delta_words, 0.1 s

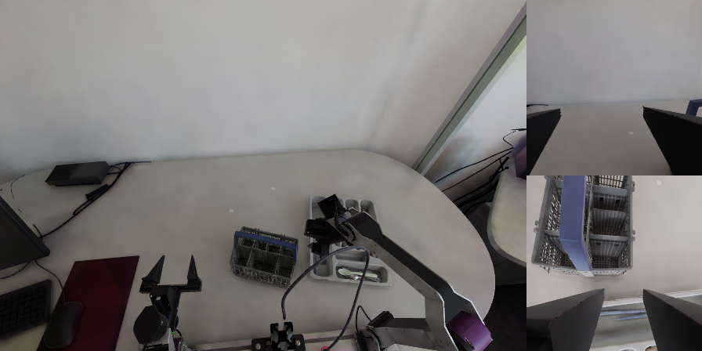R 148 720 346, -34 90 27, 23 -20 95, 40. L -269 683 271, -3 -3 100, 100 2 3, 87. Camera 906, -1 75 66, 100 2 0

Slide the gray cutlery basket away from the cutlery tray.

R left 19 up 19 away 7 tipaway 4 tipleft 9 open 1
